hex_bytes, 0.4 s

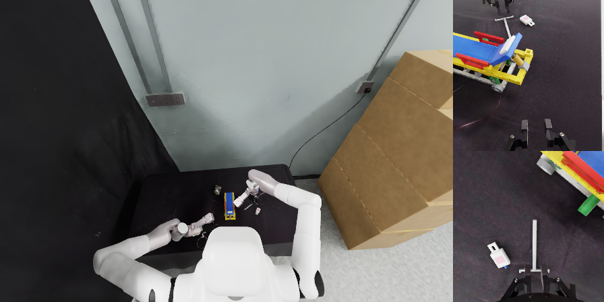R 144 1122 559, 0 100 0, -61 0 79, 14. L -93 1128 388, 71 64 30, 39 0 -92, 24. Camera 1181, -2 74 67, 100 3 0

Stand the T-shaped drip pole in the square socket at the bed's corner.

80D80294F800800800D02800800800800800800AAA
